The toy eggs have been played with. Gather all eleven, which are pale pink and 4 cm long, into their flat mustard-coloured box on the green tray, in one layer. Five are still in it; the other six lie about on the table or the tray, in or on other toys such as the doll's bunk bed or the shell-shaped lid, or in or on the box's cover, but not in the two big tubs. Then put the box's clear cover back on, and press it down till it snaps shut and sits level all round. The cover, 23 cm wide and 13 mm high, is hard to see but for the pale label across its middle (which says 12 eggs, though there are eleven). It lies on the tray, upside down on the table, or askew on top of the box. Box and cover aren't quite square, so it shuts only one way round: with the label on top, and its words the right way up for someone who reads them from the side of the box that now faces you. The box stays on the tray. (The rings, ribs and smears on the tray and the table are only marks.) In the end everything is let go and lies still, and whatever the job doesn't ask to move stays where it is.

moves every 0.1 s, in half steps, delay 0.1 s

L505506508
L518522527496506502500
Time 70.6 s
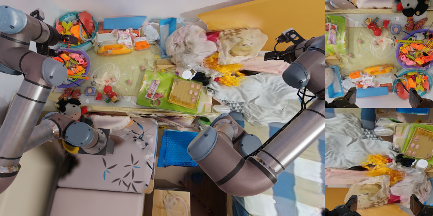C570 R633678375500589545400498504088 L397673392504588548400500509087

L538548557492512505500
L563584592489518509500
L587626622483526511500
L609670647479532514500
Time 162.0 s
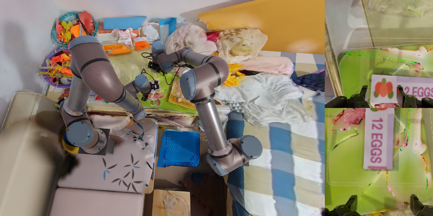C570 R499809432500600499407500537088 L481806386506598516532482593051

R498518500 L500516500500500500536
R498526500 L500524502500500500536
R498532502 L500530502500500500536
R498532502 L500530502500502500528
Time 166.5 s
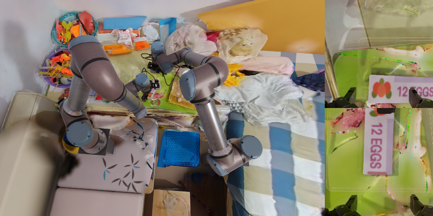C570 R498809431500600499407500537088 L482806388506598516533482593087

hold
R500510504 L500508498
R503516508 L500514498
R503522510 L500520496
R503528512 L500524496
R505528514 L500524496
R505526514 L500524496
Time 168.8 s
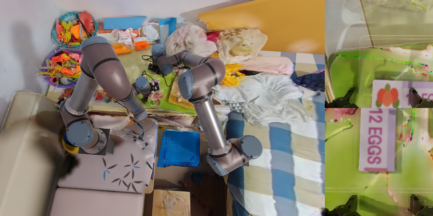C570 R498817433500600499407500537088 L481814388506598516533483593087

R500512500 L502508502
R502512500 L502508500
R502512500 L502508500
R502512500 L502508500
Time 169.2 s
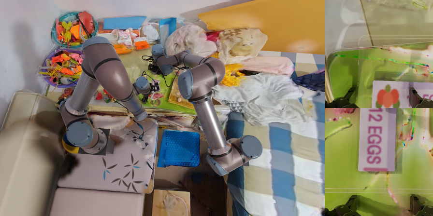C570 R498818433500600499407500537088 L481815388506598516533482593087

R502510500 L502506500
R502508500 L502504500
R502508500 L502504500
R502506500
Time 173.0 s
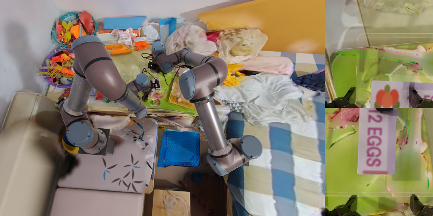C570 R498810432500600500407500537088 L482807389506599516533483593087

R497492492 L500490504
R497494492 L500494504
R497496492 L500496504
R498496494 L500496504
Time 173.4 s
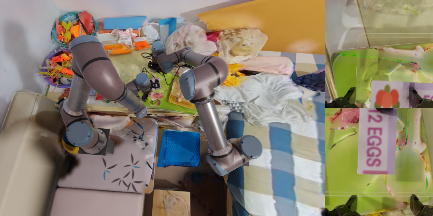C570 R498809432500600500407500537088 L482807389506599516533483593087

R498496494 L500496504
R507496485500502500500 L504496500500502500500
R517496479500508500500 L506496496500508500500
R526496472500512500500 L509496491500512500500
R534496470500516498500 L513496489502516500500
R536496467500518498500 L513494489502518500500
R538498465498518500500 L513496489502518500500
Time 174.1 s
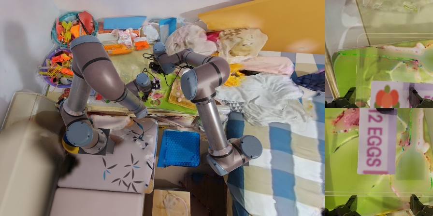C570 R502809430500600500409500542088 L483807387506599515538484591087

R536498467498518500500 L513494489502518498500
R538498465498518500500 L515494489502518498500
R536496465498518500500 L515496489502518498500
R535496463500518500500 L515496489502518498500
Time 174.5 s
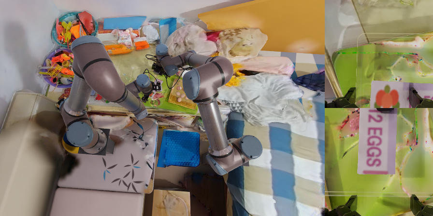C570 R507809427500600500413500549088 L484807385507599515545484588087

R535496463500518500500 L515496489502518498500
R535496463500518500500 L515496489502518500500
R537496463500518500500 L515496489502520500500
R535496463498518500500 L515496489502518500500
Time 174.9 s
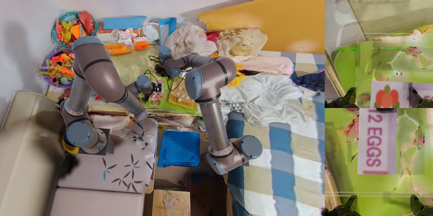C570 R511809423500600500417500555088 L486807384509599514551483585087

R535496463498518500500 L515496489502518498500
R535498461498518500500 L515496489502518498500
R535498461498518500500 L517498489502518498500
R535498461500518500500 L517498489500520498500
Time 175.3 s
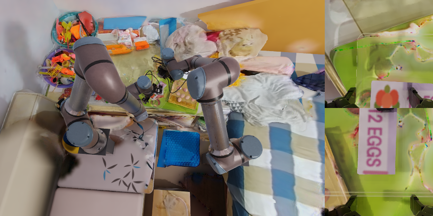C570 R516809419501600500422501562088 L487807382510599514558483580087

R533496462500518500500 L517498489500520500500
R533496462500518502500 L517498489500520500500
R533496464500518500500 L517498491502518500500
R533496464500518500500 L517498491502518500500
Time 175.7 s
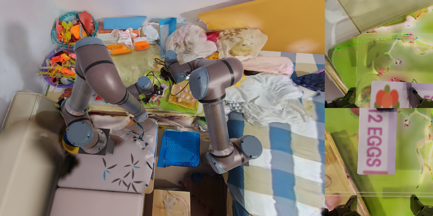C570 R520809415501600500427500568088 L489807380511599512564484575087

R533496464500518500500 L518498493502518498500
R533496462500518500500 L520498493502520498500
R535496461500520500500 L520498493502520498500
R535496461498520502500 L522498492500520498500
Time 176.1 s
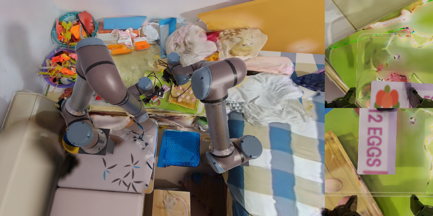C570 R524809411501600500432500574088 L491807379512599512570483570087

R535496461498520502500 L522496492500520498500
R531496464498518502500 L520496493500518498500
R531496464500518502500 L520498493502518500500
R531496464500518500500 L520498495502518500500
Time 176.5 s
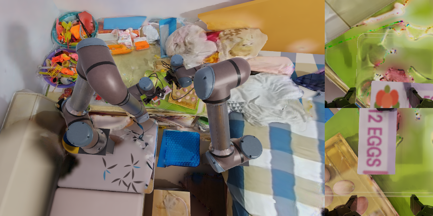C570 R529809407500600500439500579088 L493807378513599510575483564087

R531496464500518500500 L522498494502518500500
R533496464500518500500 L522498494502520500500
R533496464500520500500 L524498494500520498500
R533496464500520500500 L524498494500520498500
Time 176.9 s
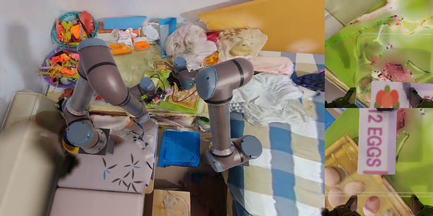C570 R533809404501600500445500584088 L495807377514599510580483558087

R530496466500518500500 L522498496500518498500
R530496468500518500500 L524498496500518498500
R532496468500518502500 L524498498502518500500
R534496466500518502500 L526498498502520500500
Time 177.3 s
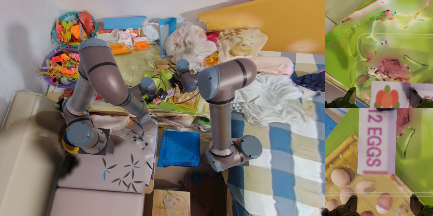C570 R537809400501600500452500588088 L497807376515599508584483552087

R534496466500520502500 L528496498502520500500
R533496464500520502500 L526498498500522500500
R533496464500520500500 L528498500500522498500
R526496470500516500500 L522498500500518498500
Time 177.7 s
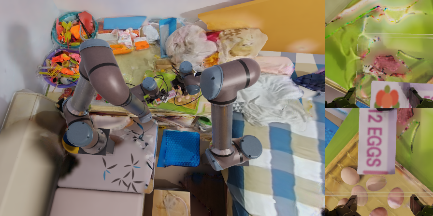C570 R542809396500600500460500591088 L500807376515599507588483544087

R528496472500516500500 L524498502500518498500
R528496472500518500500 L526496504500518498500
R532496472500520502500 L528496506502520498500
R534496470500522502500 L530496506502520498500
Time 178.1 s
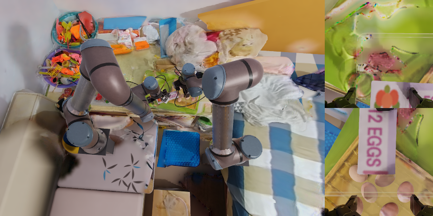C570 R546809393501600500466500594088 L502807376516599506591483537087

R536496469500522502500 L532498506502522498500
R534496470500520502500 L530498506500520500500
R534496472500522500500 L533498508500522500500
R534496472500522500500 L535498510500522500500
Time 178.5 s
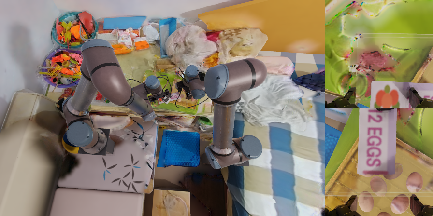C570 R550809389500600500475500597088 L505807377516599505594483529087

R536496473500524500500 L537498513500524498500
R538496473500524500500 L539498515500524498500
R540496473500524502500 L541498515500526498500
R532496478500520502500 L535496514500520498500
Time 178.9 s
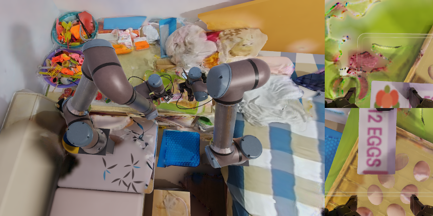C570 R555809386501600500485501599088 L509807378516599503597483520087

R533496482500520502500 L537496515500520498500
R533496482500520502500 L537498517500522498500
R535496483500522502500 L542498521502524498500
R537496483500524502500 L544498523502524500500
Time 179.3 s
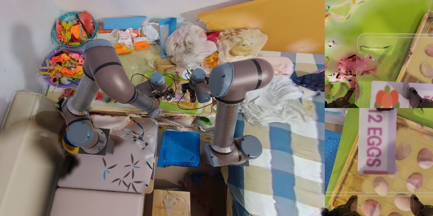C570 R560809384501600499494501600088 L513807380517599501598483511087

R539496483500524502500 L546498525502526500500
R529496486500520500500 L537498519500520500500
R527496488500518500500 L537498519500518498500
R528496492500518500500 L538496521500518498500
